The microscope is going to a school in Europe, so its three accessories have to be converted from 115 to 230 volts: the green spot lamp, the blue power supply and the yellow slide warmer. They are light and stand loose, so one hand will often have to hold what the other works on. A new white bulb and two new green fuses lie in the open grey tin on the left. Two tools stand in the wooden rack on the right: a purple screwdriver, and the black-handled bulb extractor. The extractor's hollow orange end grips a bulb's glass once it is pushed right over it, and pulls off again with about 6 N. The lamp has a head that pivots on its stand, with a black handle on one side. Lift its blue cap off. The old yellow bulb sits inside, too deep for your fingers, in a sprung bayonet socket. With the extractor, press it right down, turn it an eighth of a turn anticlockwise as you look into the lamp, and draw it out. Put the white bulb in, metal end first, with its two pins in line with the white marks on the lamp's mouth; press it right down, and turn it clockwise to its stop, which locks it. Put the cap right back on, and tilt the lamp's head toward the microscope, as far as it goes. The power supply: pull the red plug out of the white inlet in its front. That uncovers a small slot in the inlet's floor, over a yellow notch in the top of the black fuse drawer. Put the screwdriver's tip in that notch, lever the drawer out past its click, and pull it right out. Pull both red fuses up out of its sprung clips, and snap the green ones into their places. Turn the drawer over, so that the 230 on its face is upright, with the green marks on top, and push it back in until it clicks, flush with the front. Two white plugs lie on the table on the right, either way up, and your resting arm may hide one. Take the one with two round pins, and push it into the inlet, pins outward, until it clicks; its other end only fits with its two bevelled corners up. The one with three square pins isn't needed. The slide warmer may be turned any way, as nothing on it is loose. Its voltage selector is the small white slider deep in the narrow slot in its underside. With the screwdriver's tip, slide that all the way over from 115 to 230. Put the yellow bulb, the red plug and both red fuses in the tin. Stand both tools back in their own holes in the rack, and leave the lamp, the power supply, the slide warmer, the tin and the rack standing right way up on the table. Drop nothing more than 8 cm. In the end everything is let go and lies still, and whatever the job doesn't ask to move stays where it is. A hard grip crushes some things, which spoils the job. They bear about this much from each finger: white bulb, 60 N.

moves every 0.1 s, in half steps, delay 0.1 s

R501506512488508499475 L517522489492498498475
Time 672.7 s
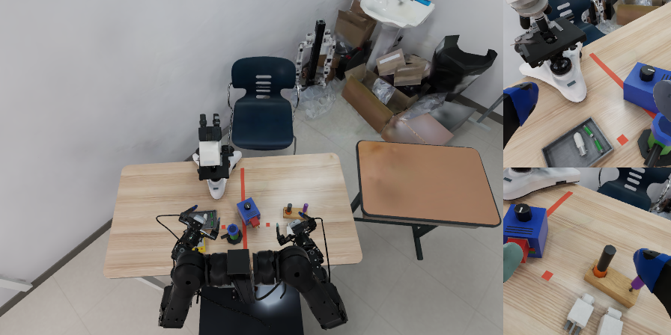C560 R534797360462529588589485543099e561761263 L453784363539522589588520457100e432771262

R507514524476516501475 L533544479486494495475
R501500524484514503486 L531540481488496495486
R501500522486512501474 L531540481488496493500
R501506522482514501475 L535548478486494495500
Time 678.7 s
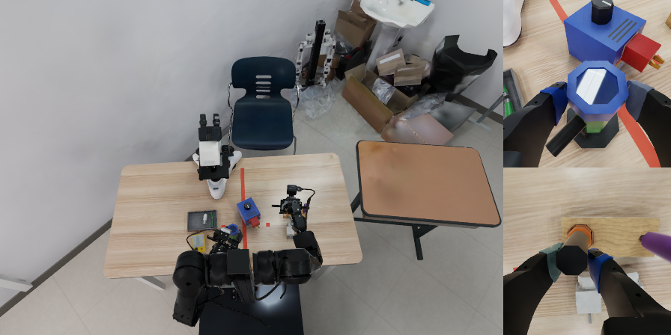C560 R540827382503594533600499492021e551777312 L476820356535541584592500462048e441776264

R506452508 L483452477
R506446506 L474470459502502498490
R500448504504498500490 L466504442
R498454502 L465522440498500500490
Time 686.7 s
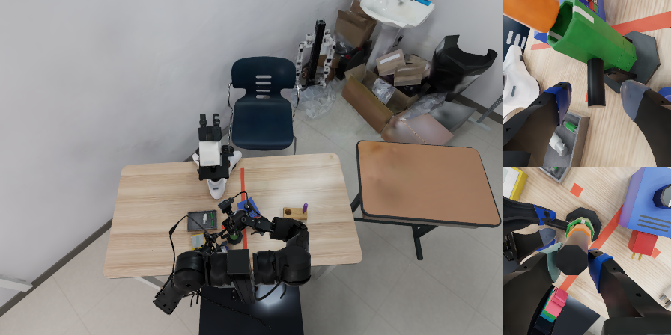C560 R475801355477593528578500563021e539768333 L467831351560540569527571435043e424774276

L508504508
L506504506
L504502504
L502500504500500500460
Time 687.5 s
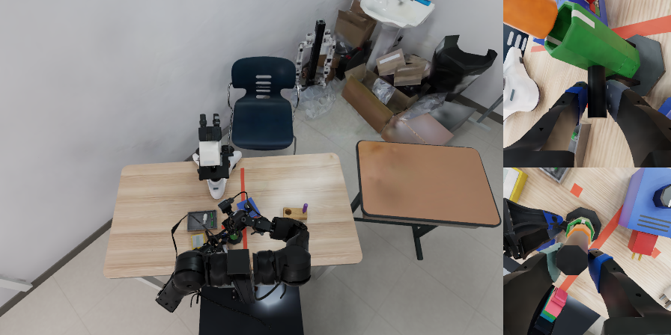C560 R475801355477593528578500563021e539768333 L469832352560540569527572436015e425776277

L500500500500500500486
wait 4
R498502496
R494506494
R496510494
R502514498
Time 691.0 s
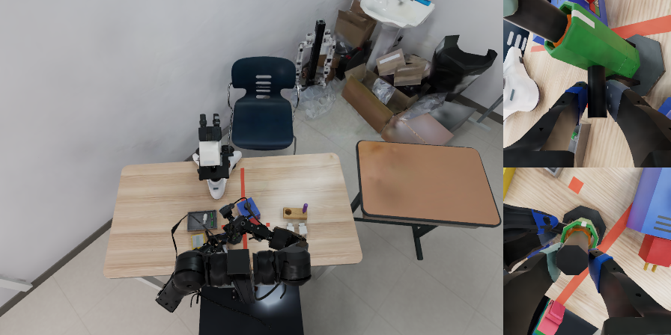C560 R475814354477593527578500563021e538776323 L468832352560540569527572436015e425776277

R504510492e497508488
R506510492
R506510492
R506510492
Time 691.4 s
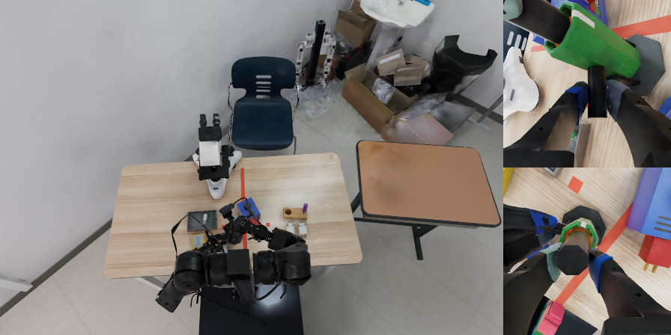C560 R475815354478594527577500563021e538776322 L468832352560540569527572436015e425776277

R504508492
R504506494
R504506494
R502504498498486500490
R502502502500472500490
R502502502500466500490
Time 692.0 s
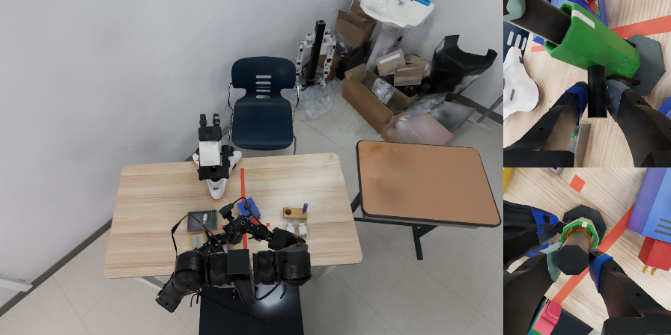C560 R475815354475594524571500571021e539776323 L468832352560540569527572436015e425776277

R502504500500464500490
R502504500500464500490
R502504500500464500490
R502504500500464500490e515480523
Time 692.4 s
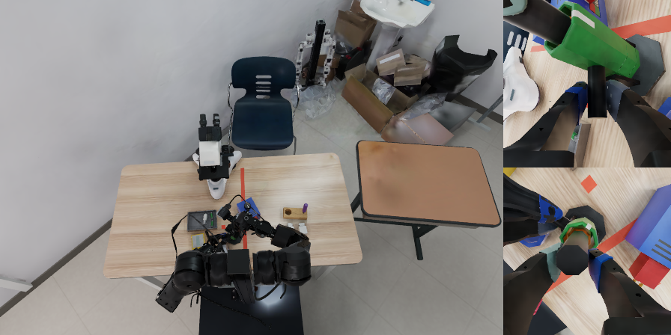C560 R475815354470594517550500587021e541773326 L468832352560540569527572436015e425776277

R502504500500464500490e513478525
R502504500500462498490
R502504500500462498490
R502504500500464500490
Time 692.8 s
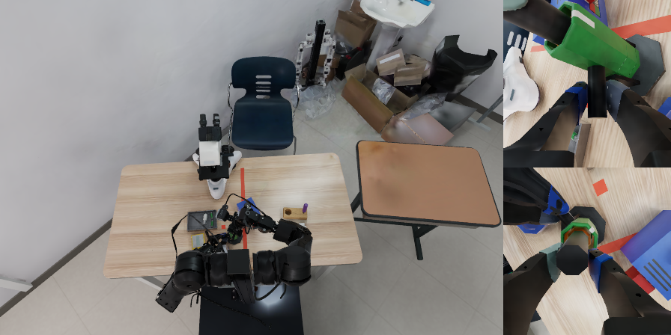C560 R475815354467594509525500597021e543770330 L468832352560540569527572436015e425776277

R502504500500464500490
R502504498500464500490
R502504498500464498490
R500504500500464498490
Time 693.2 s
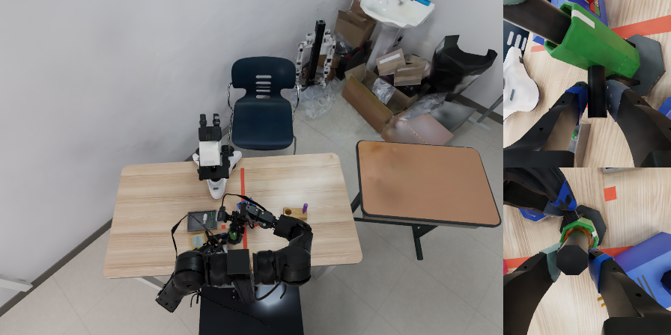C560 R475815354465594500500500600021e543767333 L468832352560540569527572436015e425776277

R500504498500462498490
R496488500500478502490
R492472500502494504490
R490452500
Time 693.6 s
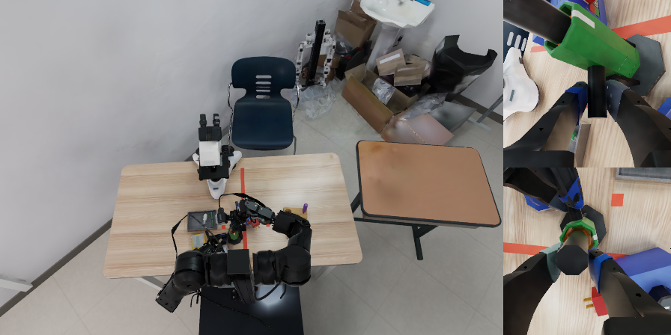C560 R475814354467594494486501599021e542765335 L469832352560540569527571435015e425776277

R488436501502498506490
R488420499502496506490
R488412499504496506490 L496502502
R488412499504496506490e509448534 L496502502
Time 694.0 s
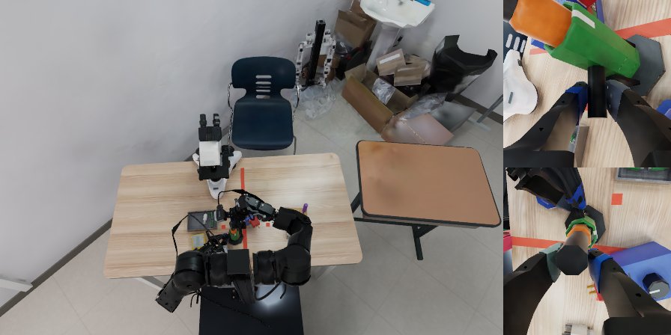C560 R475802353468594493485503599021e543760339 L469832352561540569526571435015e425776277

R490416502504498506490e509442534 L496502502
R496446510508498504490
R494476506508498504490
R494490502
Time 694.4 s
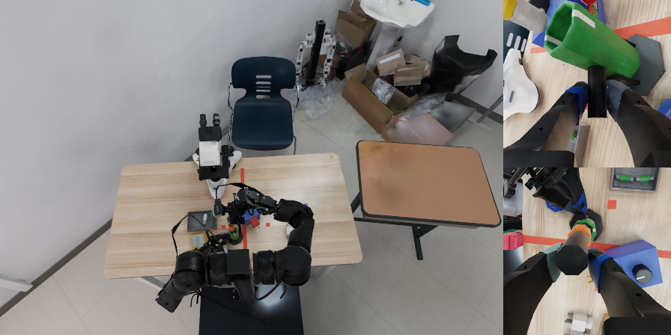C560 R475792354466594493485502599021e543754343 L469832352561540569527572435015e425776277

R494490502
R494490502
R494492502
R496494502
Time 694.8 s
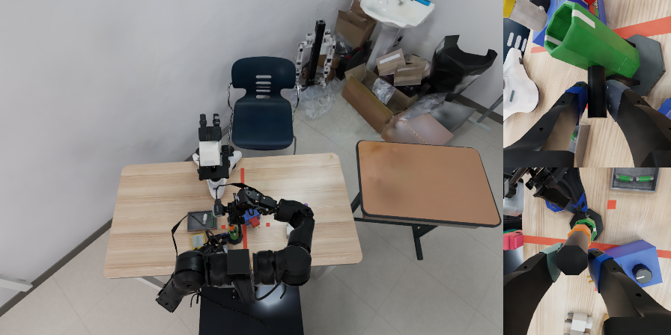C560 R475792354466594494485501599021e544754343 L469832352560540569527572436015e425776277

R496494502
R498496502
hold
hold
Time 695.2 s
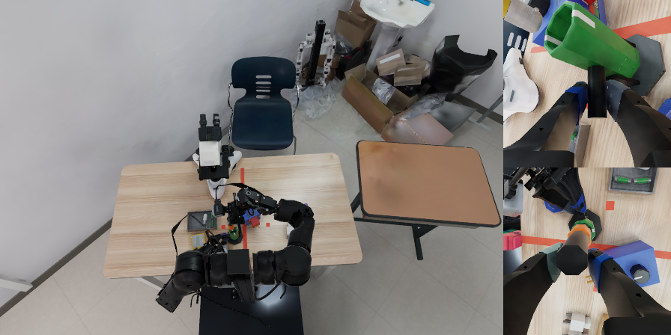C560 R474791354465594494484500599021e545754342 L469832352560539569527572436015e425776277

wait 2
R504492498497502514490 L500500500500500500528
R508486496497506528490 L500500500500500500528
R514484497497508532490 L485482481500502498521
R512484495495508530490 L470462463500504494500
R508488496497506520490 L475470467
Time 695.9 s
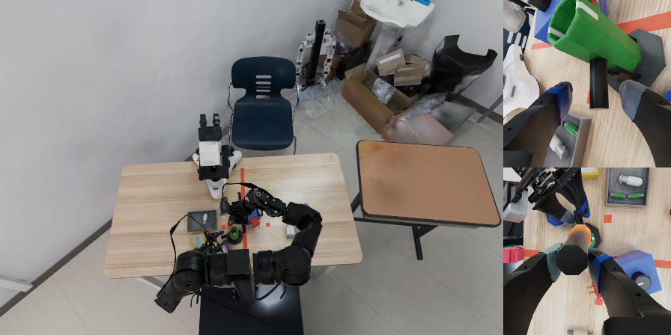C560 R476788353447584494489500599021e553756338 L464830349560540569528571435041e423773276

R508488496497506520490 L489458485493510488500
R506482494495506528490 L492434502487514475500
R508488496495504520490 L488446507495512484500
R510488496497506522490 L494460502493512482500
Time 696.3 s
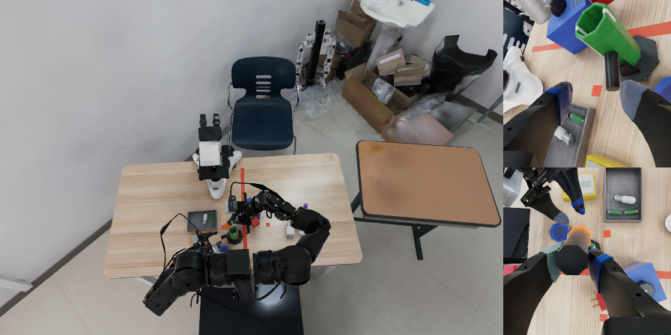C560 R478786353435576495493500600021e559757332 L460821349567539563530564429041e416768275

R508482494497506530490e540498466 L498460498483516471500
R510492496497504518490e531492479 L494456504481518471500
R506500498 L494460506483518471500
R498500496 L498464504483518469500
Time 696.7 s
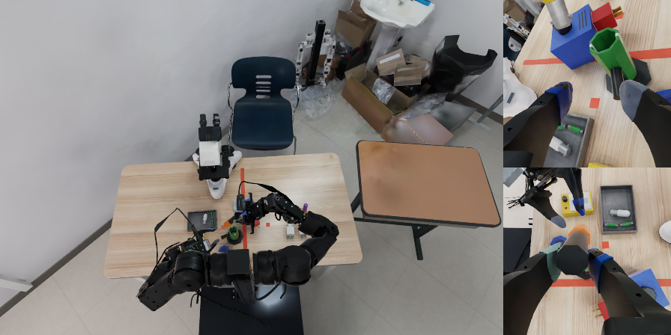C560 R479783353426567497496500600021e564757328 L460814348581531550533546418041e412766280

L496470502481516471500
L494470504481516471500
L494472504481518471500
L494472504481516471500
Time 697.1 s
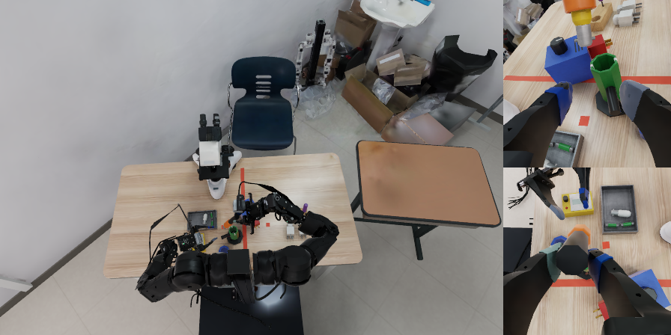C560 R479783353425567496496500600021e564757328 L459808349591518536531527409041e411766287

L496474504481516471500
Re506488506 L506480504487514477500e494494544
Re506486506 L516488507493508486500e494492536
R504502502 L516492501494508490500
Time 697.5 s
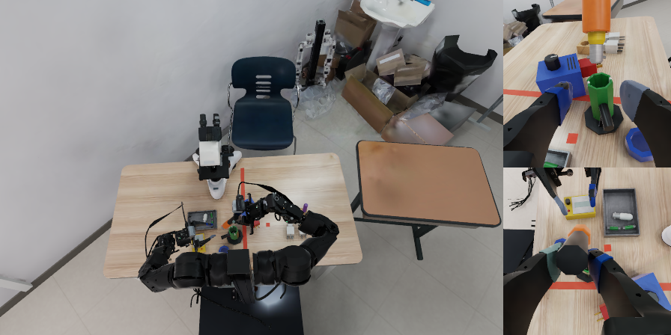C560 R478783352425566496495501600021e564756329 L460805349596507527526512404041e411766294

L512490501496506490500
L514494503498504494500
L518498501
L518498499e491488512
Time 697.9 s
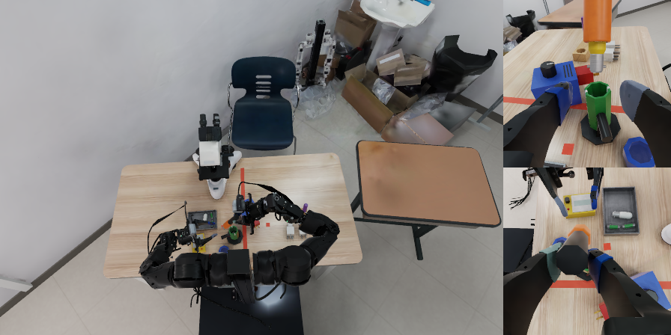C560 R478783352425566496495501600021e565756329 L461804350597505525525510404041e411766297

L514498499e489486512
L506498494
L502496498
L502496498
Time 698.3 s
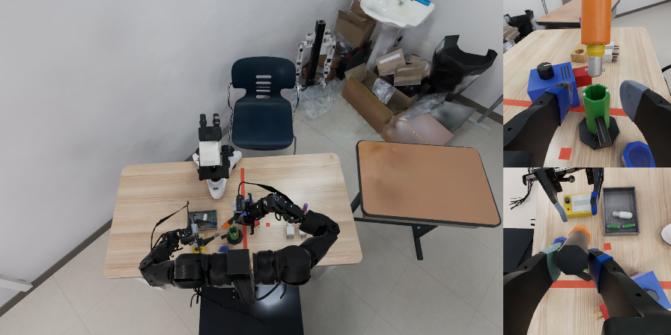C560 R478783352425566496495501600021e565755329 L462804350597505525524509403041e410765298

L502496498
L502496498
L502496500
hold
hold
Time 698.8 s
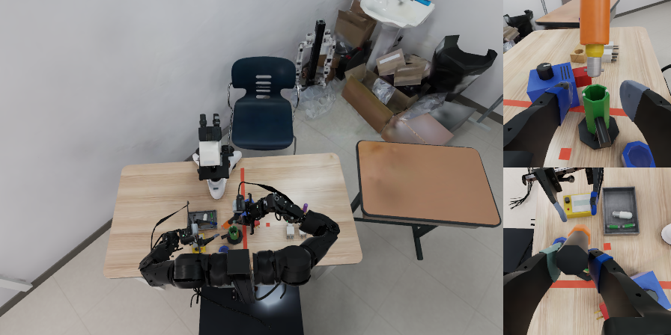C560 R478783352425566496495501600021e565755329 L463804350597504524524509403041e410765298

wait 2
L510498502500502502500
L516498503498504502500
L518498503498506502500
L516500505
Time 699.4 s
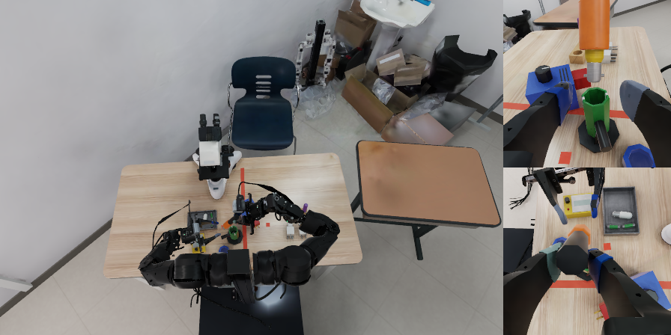C560 R478783352425566496495501600021e565755329 L464803351597506522522509403041e410765299

L518500503498506500500e497492522
L518502501498506502500e495488524
L510504500500506504500
L506500502
